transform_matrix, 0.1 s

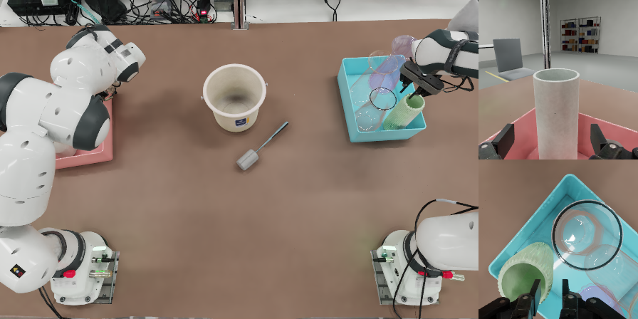R 496 -552 199, 0 3 -100, 71 70 2, 26. L 432 614 156, -64 74 -20, 75 66 0, 86. Camera -62 -14 1057, 35 2 -94, 0 -100 -2
right matrix: -0.705 0.709 -0.003 0.496 0.709 0.705 0.033 -0.552 0.026 0.021 -0.999 0.199; gripper: 0.026
left matrix: -0.125 0.755 -0.644 0.432 0.151 0.656 0.740 0.614 0.981 -0.004 -0.196 0.156; gripper: 0.086

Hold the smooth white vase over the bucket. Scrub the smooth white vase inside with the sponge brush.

right matrix: -0.695 0.718 -0.036 0.488 0.711 0.694 0.108 -0.522 0.102 0.050 -0.993 0.226
left matrix: -0.130 0.758 -0.639 0.426 0.157 0.652 0.742 0.624 0.979 -0.004 -0.204 0.154
